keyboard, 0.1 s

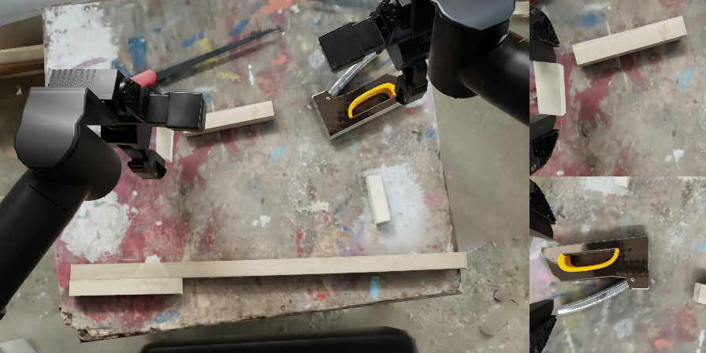R 193 915 355, 0 100 0, -38 0 92, 65. L -162 955 248, 21 98 -1, -9 1 -100, 53. Camera 1018, 0 98 20, 100 0 0

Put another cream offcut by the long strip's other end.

L> a17 f4 s13 q1 x41
